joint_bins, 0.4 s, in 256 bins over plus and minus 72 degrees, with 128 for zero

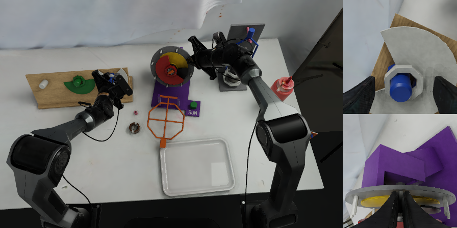R joints 16 121 -102 34 42 39, 525 -85 184, 49 51 -70, -49 -50 -71, 5. L joints -17 109 -54 -45 -23 96, 480 215 117, 85 4 -53, -46 -44 -77, 60. Camera -5 -8 871, 42 0 -91, -2 -100 -1

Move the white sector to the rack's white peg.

128 128 128 128 128 128 0 128 129 127 129 128 127 153
